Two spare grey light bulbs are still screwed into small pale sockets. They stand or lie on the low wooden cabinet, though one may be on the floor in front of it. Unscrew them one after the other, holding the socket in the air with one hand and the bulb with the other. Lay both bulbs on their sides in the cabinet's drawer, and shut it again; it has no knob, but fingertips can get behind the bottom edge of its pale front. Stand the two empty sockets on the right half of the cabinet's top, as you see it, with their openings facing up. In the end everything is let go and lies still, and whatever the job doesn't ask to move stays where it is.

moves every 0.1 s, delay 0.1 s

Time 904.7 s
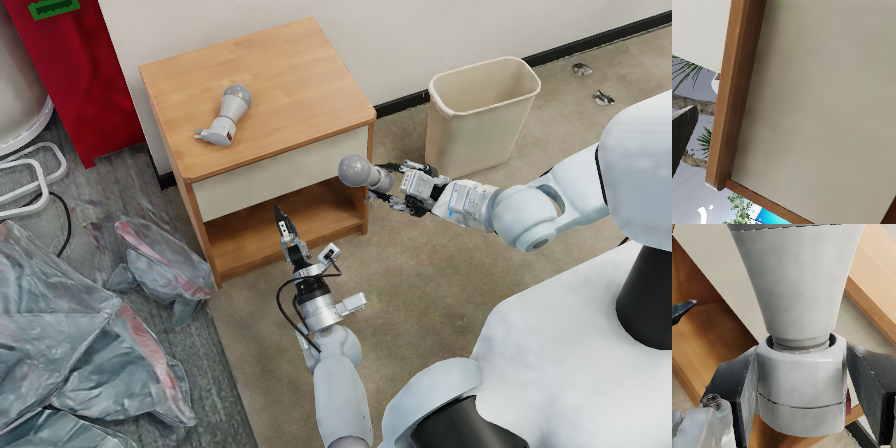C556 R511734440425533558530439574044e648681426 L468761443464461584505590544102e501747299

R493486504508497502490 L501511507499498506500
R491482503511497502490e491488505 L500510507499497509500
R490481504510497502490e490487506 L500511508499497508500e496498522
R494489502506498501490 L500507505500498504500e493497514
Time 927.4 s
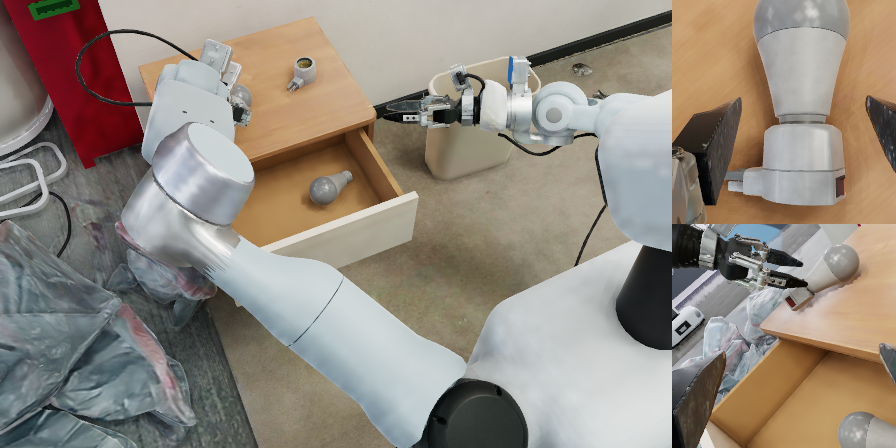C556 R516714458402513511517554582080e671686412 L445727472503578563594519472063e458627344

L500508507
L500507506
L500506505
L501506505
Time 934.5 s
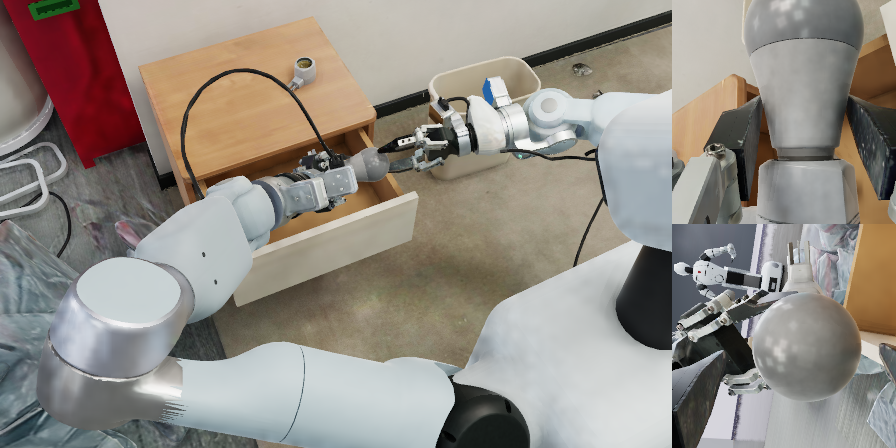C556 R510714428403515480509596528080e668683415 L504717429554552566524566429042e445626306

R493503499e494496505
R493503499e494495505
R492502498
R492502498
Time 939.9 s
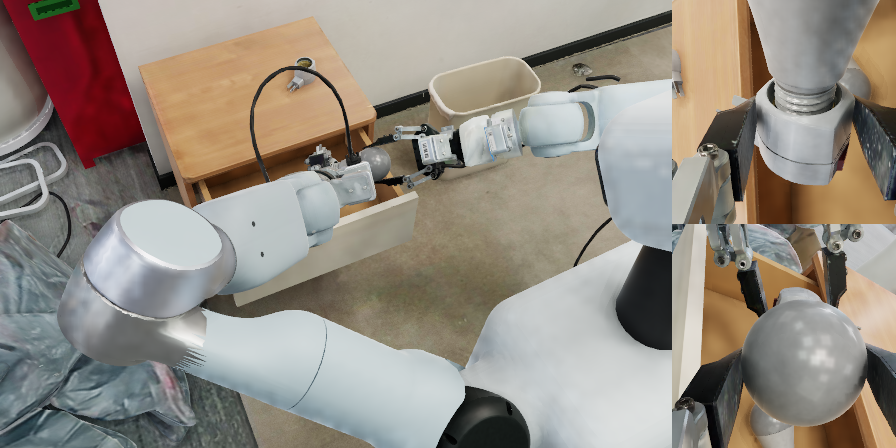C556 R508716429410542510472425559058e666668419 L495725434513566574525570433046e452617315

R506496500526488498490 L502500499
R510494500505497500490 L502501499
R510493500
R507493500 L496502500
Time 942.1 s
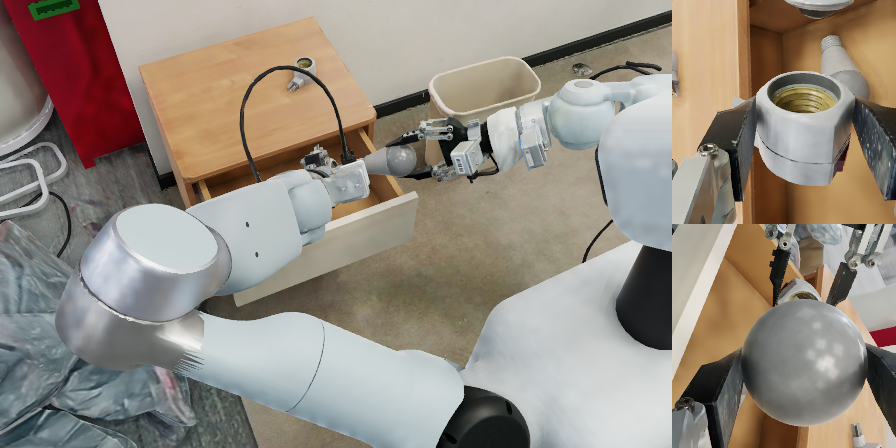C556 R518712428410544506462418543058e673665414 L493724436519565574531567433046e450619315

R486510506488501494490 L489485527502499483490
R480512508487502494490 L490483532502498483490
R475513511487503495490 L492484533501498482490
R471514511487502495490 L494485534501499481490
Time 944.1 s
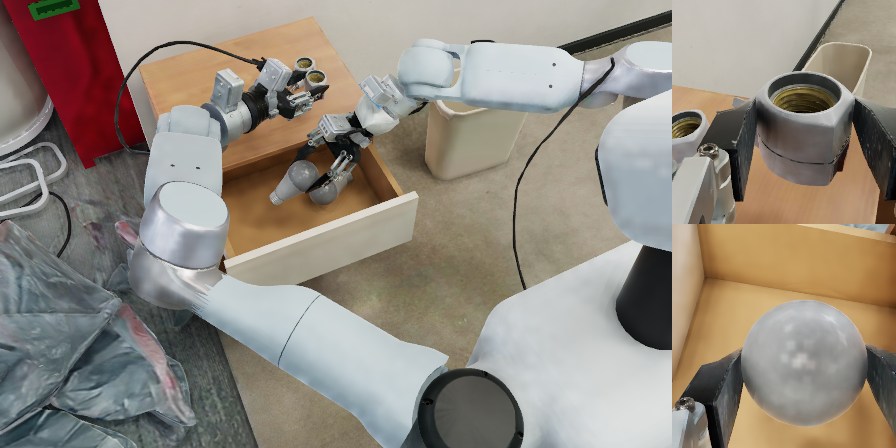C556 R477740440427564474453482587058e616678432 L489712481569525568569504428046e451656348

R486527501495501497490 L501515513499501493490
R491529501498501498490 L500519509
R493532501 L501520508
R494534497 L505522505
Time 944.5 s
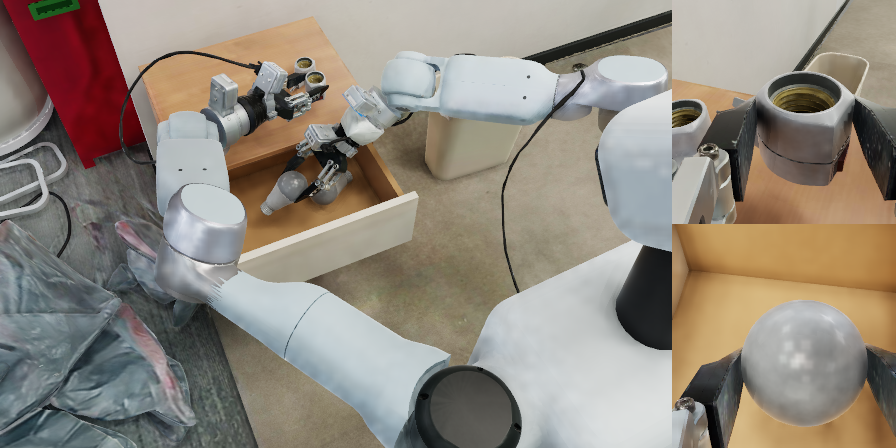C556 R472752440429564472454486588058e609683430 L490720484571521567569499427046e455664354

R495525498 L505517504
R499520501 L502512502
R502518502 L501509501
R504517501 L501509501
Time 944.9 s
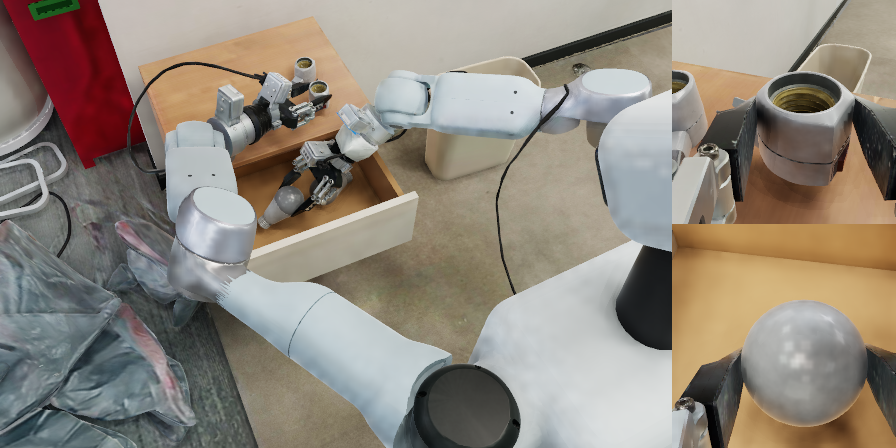C556 R471760439429564472454487588058e606687429 L490726485571522567569499427046e456669356

R503514500e501511497 L502507501
R502511500e500510497 L502505501
R501509499 L501504501
R502511499 L502504501
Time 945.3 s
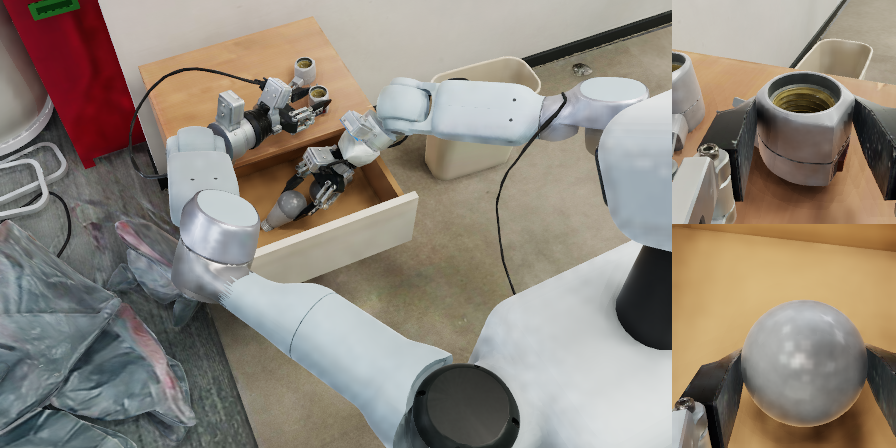C556 R471763440428564472454486588058e606690428 L490728485571522567569499427046e457670356

R504514499 L502504500
R505515499 L502505500e504499506
R504514499 L501503501e505498506
R503511498500500498516 L501503500500501501518
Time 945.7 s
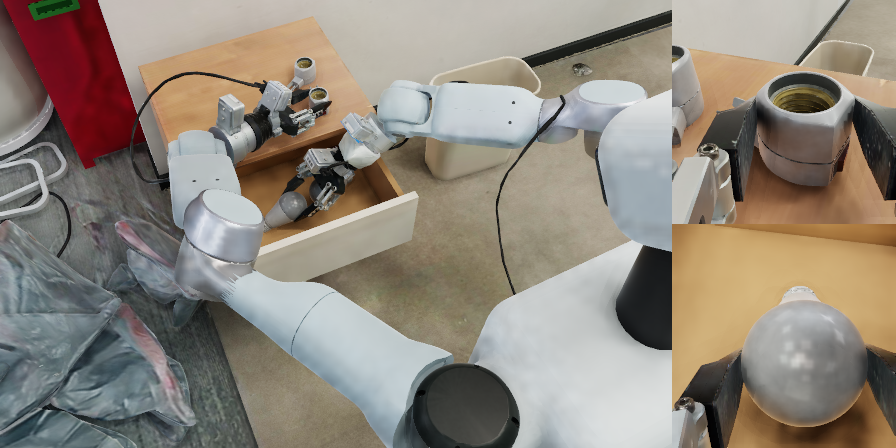C556 R471765441428563472454486588058e606691428 L491729485571520567569498428046e458671357

R503508497500500498516 L501501500500500501518
R502506497500500499513 L501501500500500500515
R501503499 L501500500500500500505
R501503500
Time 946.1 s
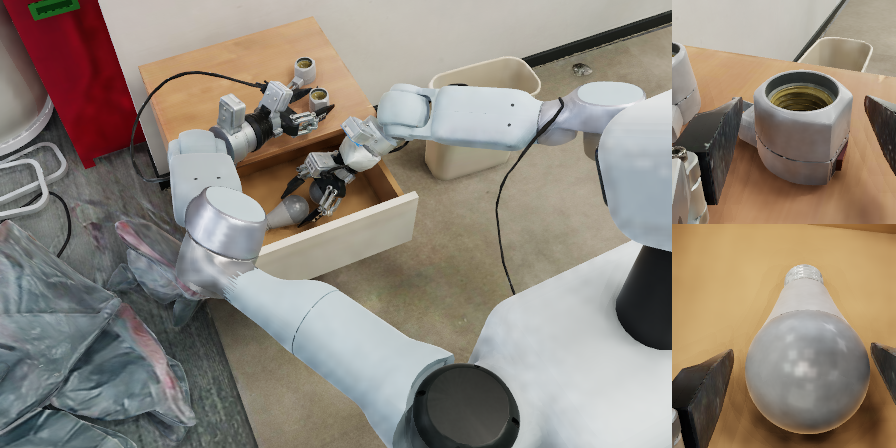C556 R472767440429564472454487588072e606691427 L491730485571521567569499427062e458670358

hold
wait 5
R509481503 L492490492
R518463507 L483479483
R519448510 L477467480
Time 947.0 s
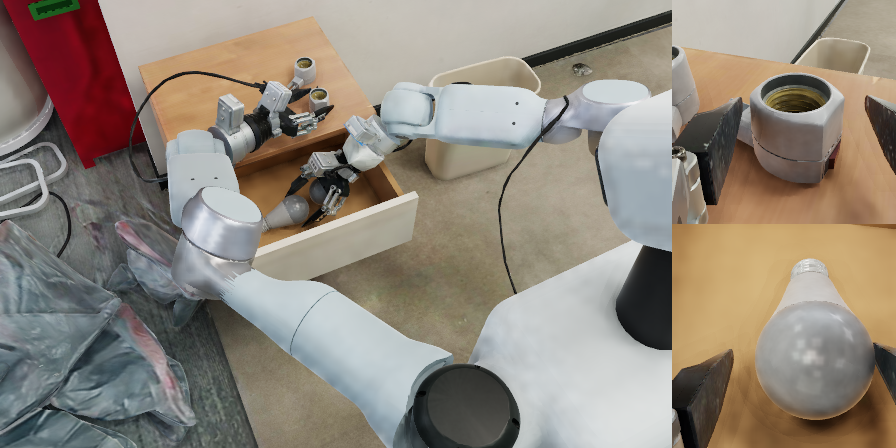C556 R477762442429565473454487588072e610689429 L487726482571521567569499428062e455667354

R515444505 L480462479
R512457499 L492474472500499500460
R510471497e515494502 L500489466500495500460
R510479494e514498500 L509498461500495500460
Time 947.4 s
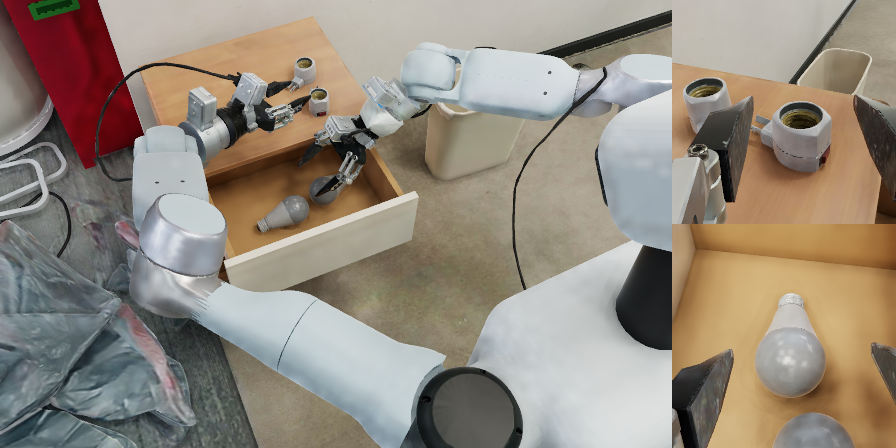C556 R482745443429565473454486588073e619682431 L480716472567522571573501431032e448656342

R506485496 L511497472500498499469
R506488495 L511500474500497499481
R509488495 L509504469501493501494
R510486495 L511506462500492500500
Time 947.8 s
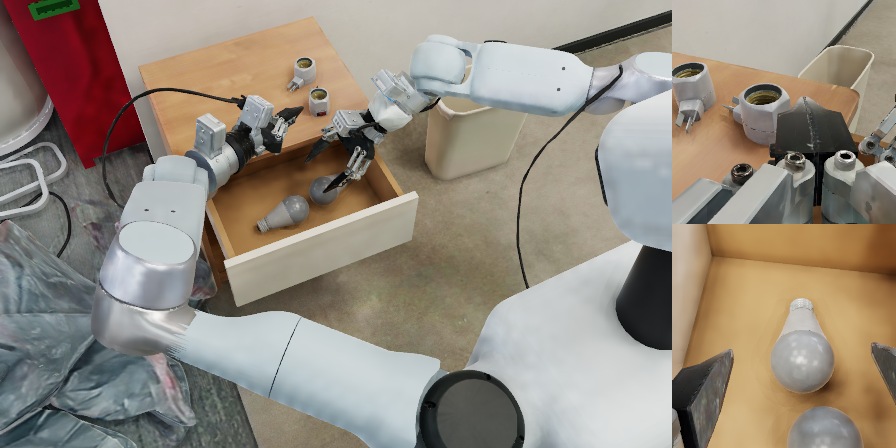C556 R486740442429565473454487588073e624681431 L481716461560521577578503438000e443650328

R507489496 L513503473500496499500
R506491495 L513504474501496499500e493503470
R507491495 L509506470501493501500e493506463
R508490496 L512508464501493500500
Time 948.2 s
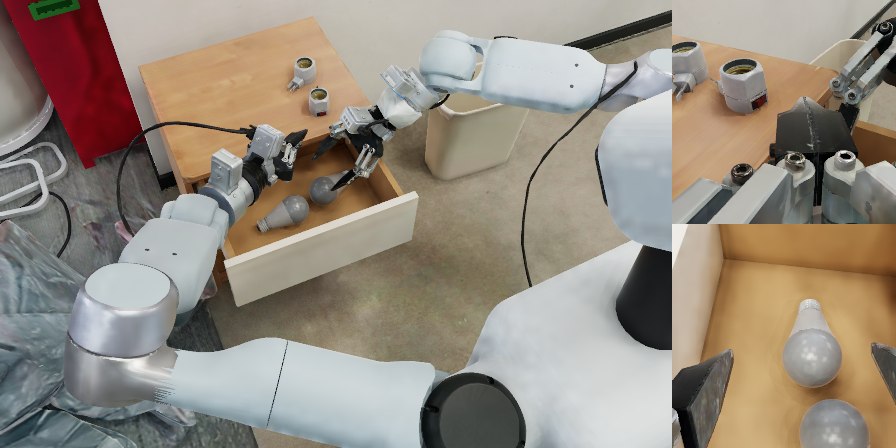C556 R489738440429565472454487588073e627679431 L484718450554521582583504444000e440649316

R505492497 L513504476501496499500
R504493498 L512507476500495499500
R504492498 L510509472501493500500
R505491499 L513513465501493499500e499514465
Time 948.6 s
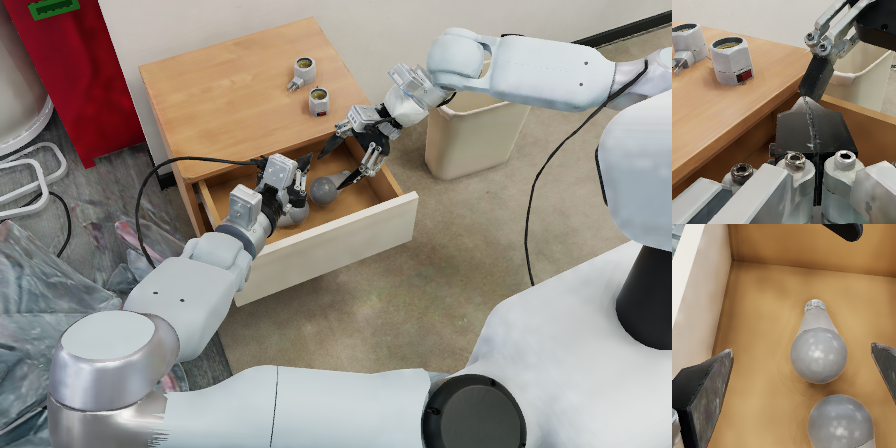C556 R492735439429565473454487588073e630678431 L487722438544520588589506454000e438651302

R503493498 L511508476500495499500e499513474
R502493499 L511510477500495499500
R501492500 L512511473502494501500
R501491501 L514518466501493500500
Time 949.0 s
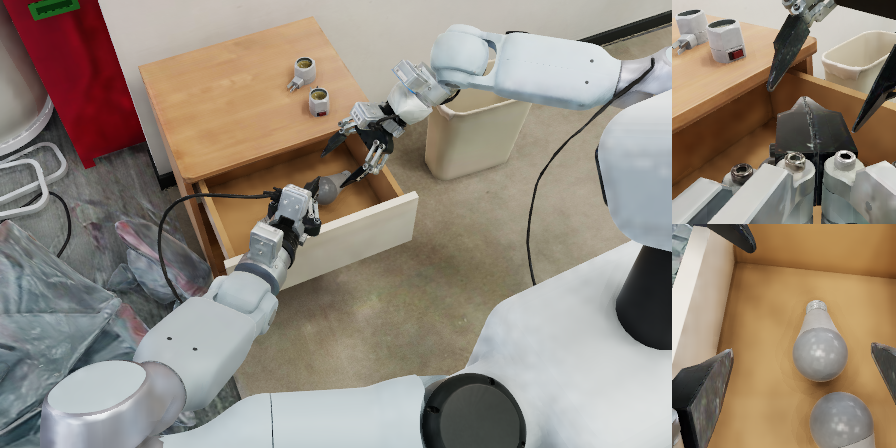C556 R492733439429565473454487588073e632678431 L490725427535518592592509463000e438655293

R501493501 L512512477500495499500
R500493502 L512513478500495499500
R499492504 L511515474502493500500e501515490
R498490506 L514522468501492499500e501517492
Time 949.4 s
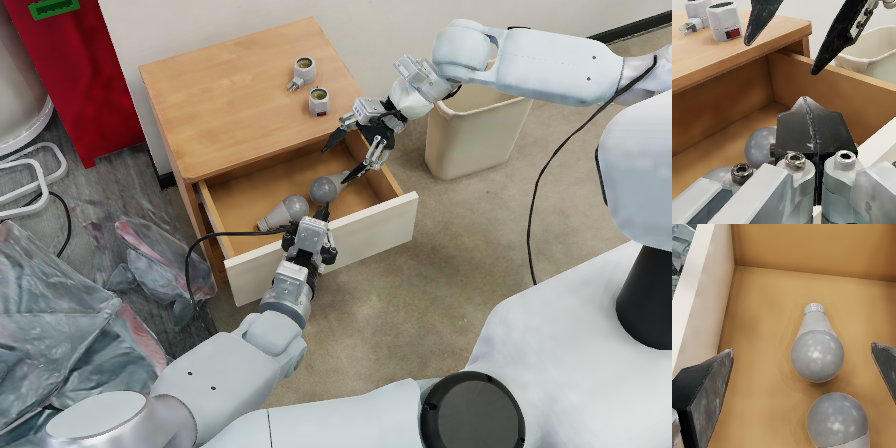C556 R493731440429565473454487588073e632677431 L494731417526516595595510472000e438659288

R498493503 L510514480500495499500
R496492505 L510517482500494499500
R495491508 L508522480503490500500
R495491509 L513524480501494499500
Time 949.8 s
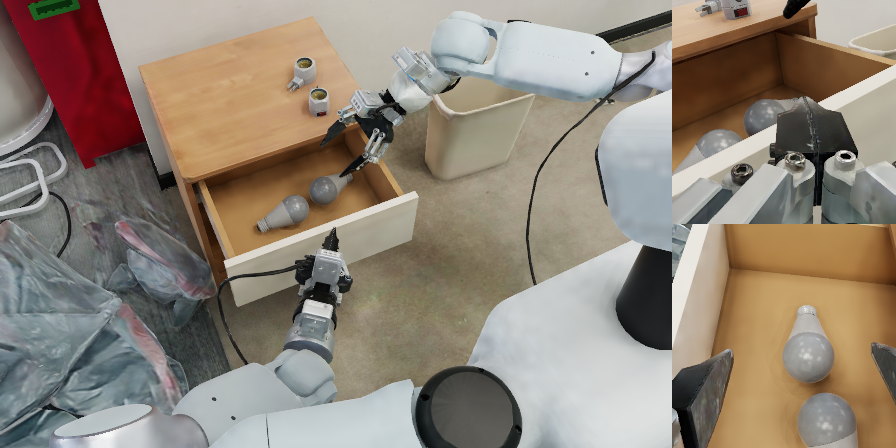C556 R492729443429565472454487588073e630675432 L496737409514512598598512485000e438666292

R495491511 L507529493500494499500
R494490512 L498533504502491500500
R494491511 L500530504501493500500e504525550
R499491506 L494517515e503505539
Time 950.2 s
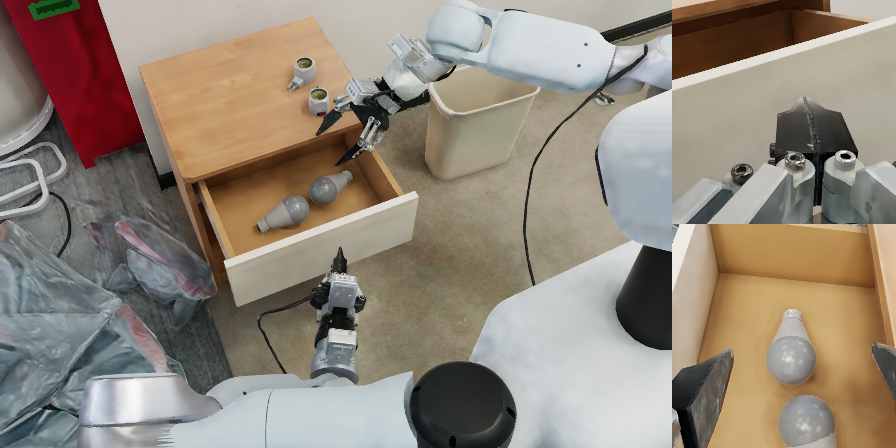C556 R490726447429565473454487588073e627674432 L497748408503510599599511496000e438674306

R503491503 L490506528
R502493501 L491499521
R503493501 L491499521
R504492501 L488501528
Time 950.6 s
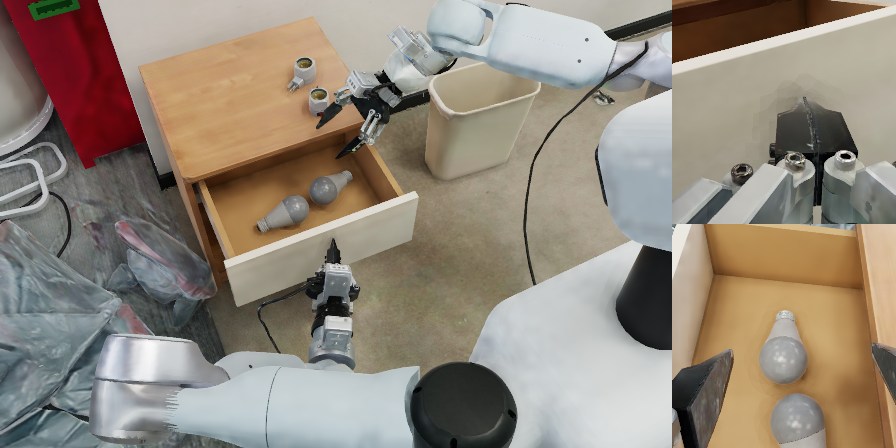C556 R491724448429565472454487588073e627673432 L494750416504511599599510495000e439674316

R503493501 L490498522
R502494501 L489497523
R503494500 L487501529
R503493501 L483498536
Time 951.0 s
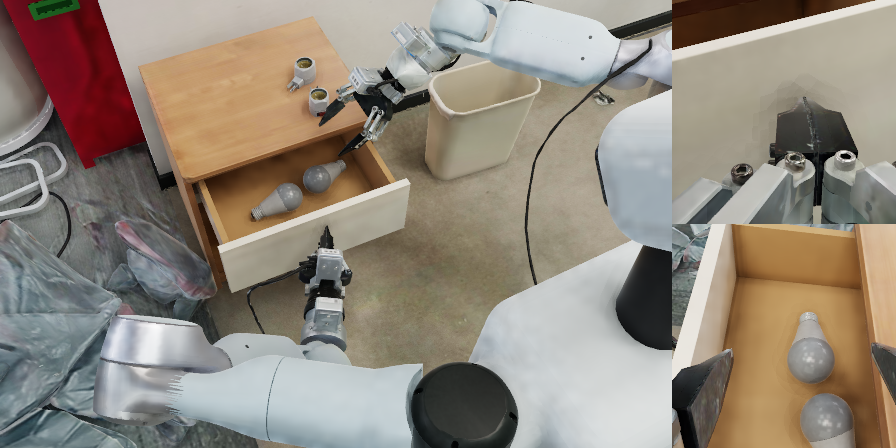C556 R492722449429565473454487588073e628672432 L490751427504511599599510495000e440673321

R502495500e501503500 L487497525
R502495500e501503500 L487497525e500503501
R503495500 L486500530e501505502
R503494501 L482499535
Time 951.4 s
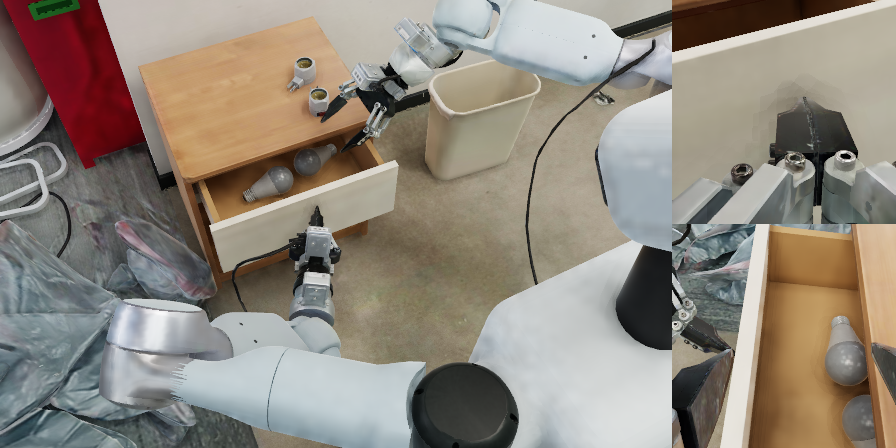C556 R493721449429565472454487588073e629672432 L486750438504511599599510494000e441672325

R502495501 L487499524
R502494501 L487498524
R503494501 L486500530e503506507
R503493501 L483497535e503507507
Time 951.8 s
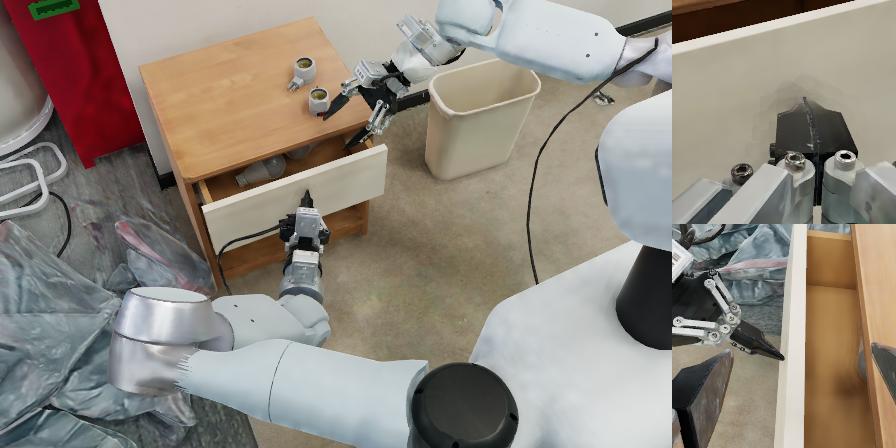C556 R494720450429565473454487588073e630672432 L481751449504511599599511495000e442674329

R502495500 L486498525
R502495500 L489499520
R502495500 L491501518
R502495500 L491501517
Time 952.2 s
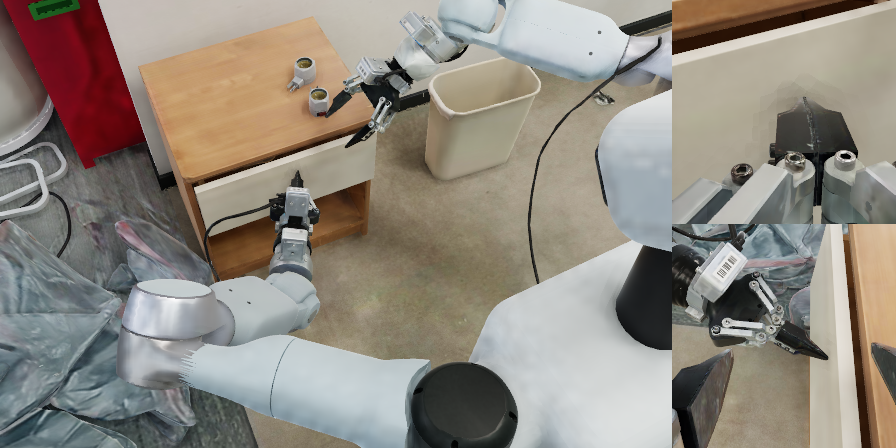C556 R495719450429565473454487588073e630671432 L477750458504510599599511495000e443675332

R501496500 L492501514
R501496500 L493500512
R501496500 L494501510
R501496500 L495501508e501505500
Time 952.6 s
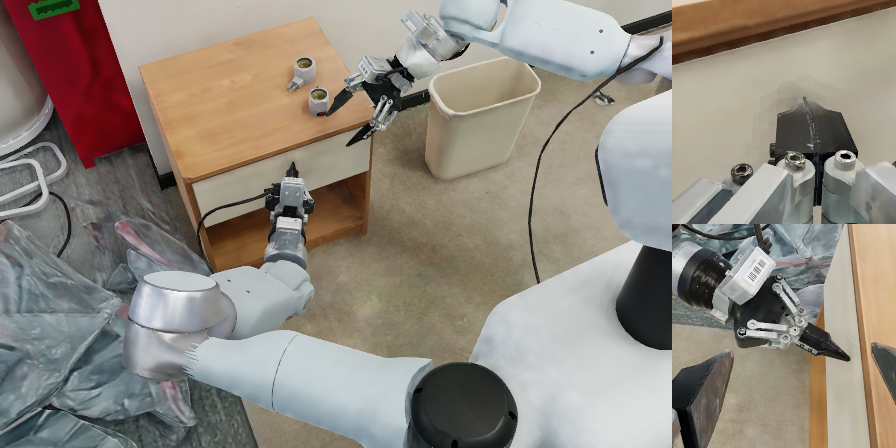C556 R495718450429565473454487588073e630671432 L475750462504510599599511495000e444676334

R501496500 L495501508e500505499
R501496500 L495501507
R500497500 L495501507
R500498499 L496501505
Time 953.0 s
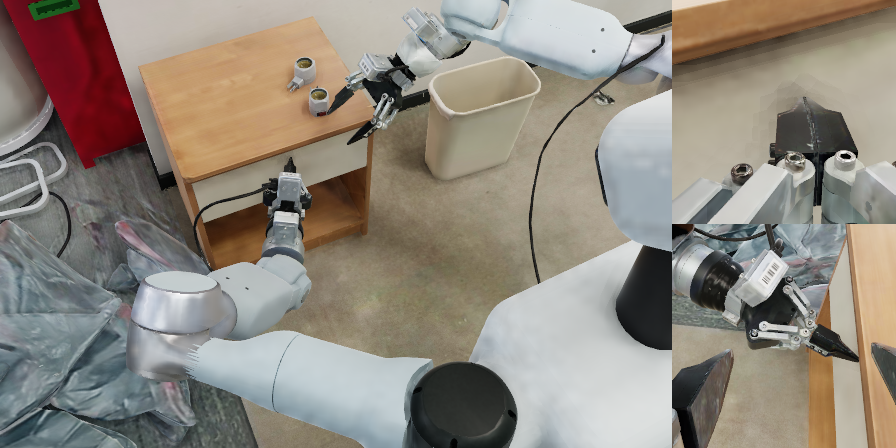C556 R496717450429565473454487588073e631671432 L474750465504510599599511495000e445677334

L497500504
L496499503
L496499503
L496499503
L496499503
L496499503
L496499503
L496499503
L502497489
L508494476
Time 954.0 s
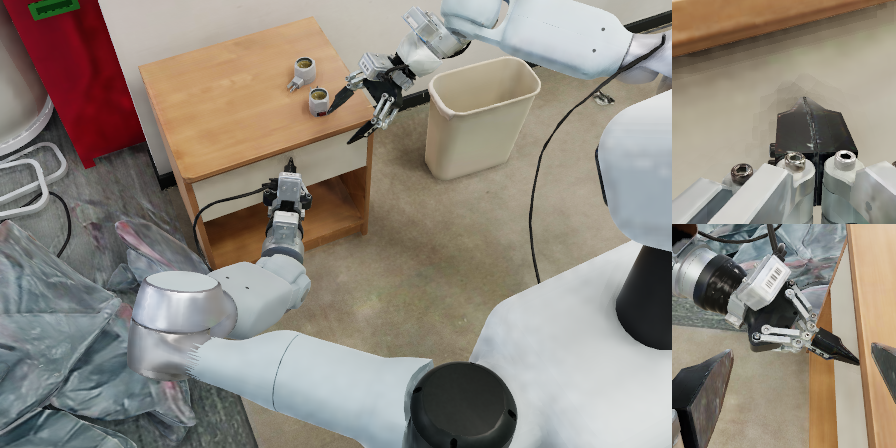C556 R496717450429565472454487588073e631671432 L474750464504510599599511495000e444677334

L512497475
L514494475499501499540
L513489475500501500540
L511489476500500500540
